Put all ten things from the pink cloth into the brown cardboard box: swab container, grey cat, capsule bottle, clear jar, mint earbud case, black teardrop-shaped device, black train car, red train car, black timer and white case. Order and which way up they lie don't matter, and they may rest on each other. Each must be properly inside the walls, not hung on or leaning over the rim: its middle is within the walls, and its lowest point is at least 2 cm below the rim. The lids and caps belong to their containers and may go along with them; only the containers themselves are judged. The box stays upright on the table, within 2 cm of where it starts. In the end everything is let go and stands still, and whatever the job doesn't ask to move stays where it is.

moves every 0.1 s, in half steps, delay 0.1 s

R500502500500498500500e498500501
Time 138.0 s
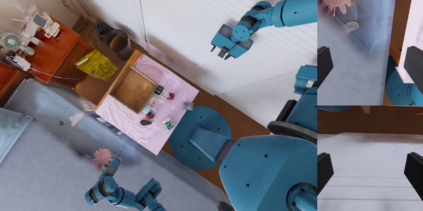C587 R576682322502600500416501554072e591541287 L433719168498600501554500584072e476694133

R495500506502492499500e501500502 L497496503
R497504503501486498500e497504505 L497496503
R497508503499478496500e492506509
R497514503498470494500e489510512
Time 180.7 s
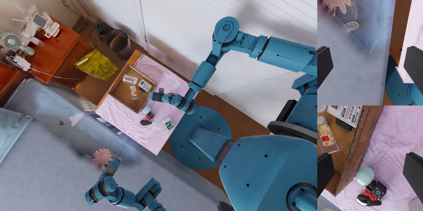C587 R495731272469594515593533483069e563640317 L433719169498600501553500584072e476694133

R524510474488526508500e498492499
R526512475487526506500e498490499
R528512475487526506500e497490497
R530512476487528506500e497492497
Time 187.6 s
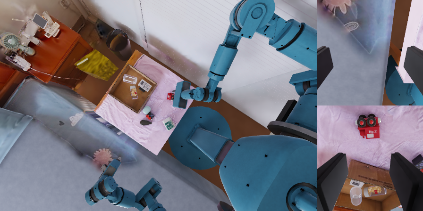C587 R521725274476596510480505402042e564607322 L433719169498600501553500584072e476694133

hold
R500500500502500499528
R500500500500500500528
R500500500500500500516
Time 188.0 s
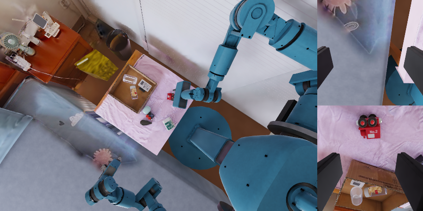C587 R522725274476597510480505402068e564607322 L433719169498600501553500584072e476694133

hold
hold
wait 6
R506508500499502498500e500502500
R526528503499512496500e494510493
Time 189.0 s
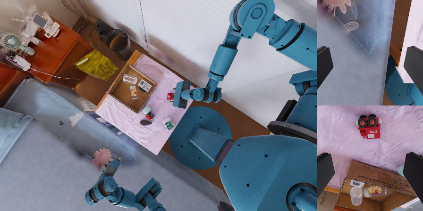C587 R522726274476597510480506402070e564608321 L433719169498600501553500584072e476694133

R548548507500522494500e490518486
R564560510501528489500e484524480
R574566511501532489500e482528476
R575564513504532493500e482528476
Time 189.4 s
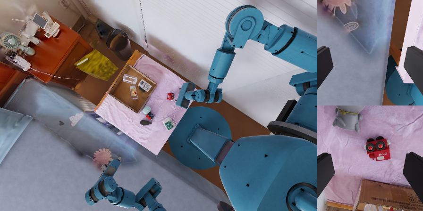C587 R535738277485598515458507409070e561612318 L433719169498600501553500584072e476694133

R569556515504530493500e484526475
R556542512504524493500e488520481
R532522509503512497500e492512488
R511508503e497504497
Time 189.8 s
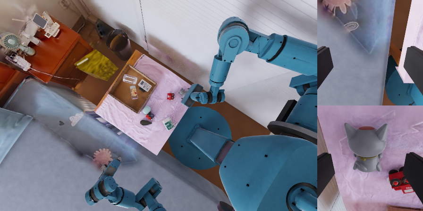C587 R546747279492598519444512418070e559616314 L433719169498600501553500584072e476694133

hold
hold
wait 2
R500512500
R502522499
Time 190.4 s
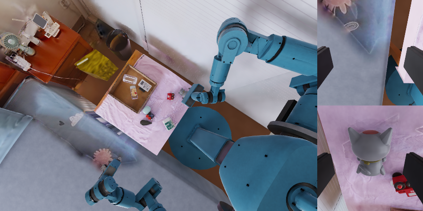C587 R547748279492598519444512418070e559618314 L433719169498600501553500584072e476694133

R502524499500498500500
R500526500e514550525
R501526502e517554530
R502528501
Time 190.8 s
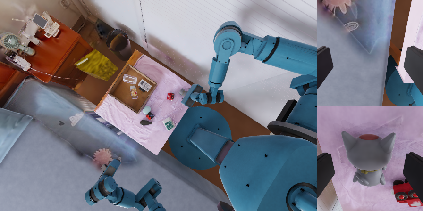C587 R547754279492598519445512418070e560625316 L433719169498600501553500584072e476694133

R499526504
R497524505
R499522504e515538516
R501520504e516540520
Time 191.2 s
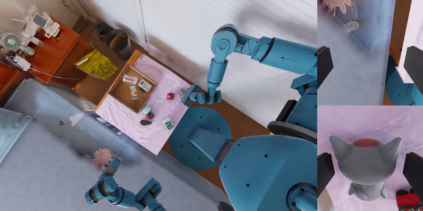C587 R546758281492598520445512417070e561631318 L433719169498600501553500584072e476694133

R502512501499500498471
R500504500500498500471
R499500498500500500483
R502500499500500500487
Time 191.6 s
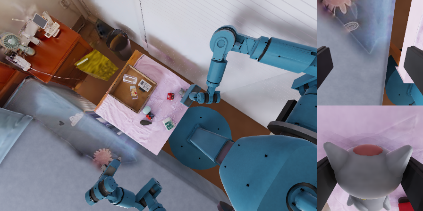C587 R547760281492598519445512417054e563634319 L433719169498600501553500584072e476694133

R500500500500500500487
R500500500500500500487
R494468500
R487436504
R449428511499500504490
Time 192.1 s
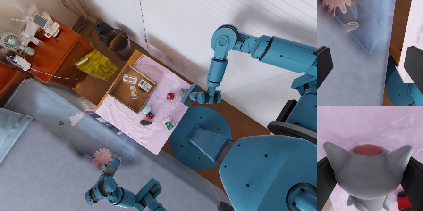C587 R546754281493598519445512417054e563629320 L433719169498600501553500584072e476694133

R419428516500500506490e503442510
R411428518500502506490e504450507
R410430519500502506490
R418438518
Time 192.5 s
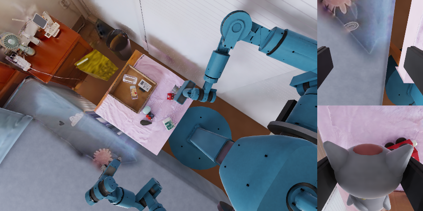C587 R530741284489598519445510417054e563619321 L433719169498600501553500584072e476694133

R425442516500500506490
R461468508
R492492502
hold
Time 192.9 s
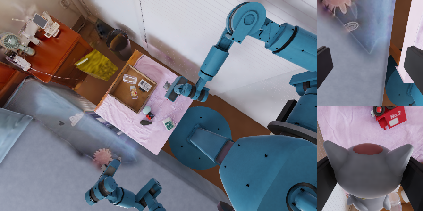C587 R518731286486597519444508417054e563611320 L433719169498600501553500584072e476694133

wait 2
R489502499e497506497
R462506493499498502490e493518492
R430510488498496507490e490534486
R404512487497496511490e488548481
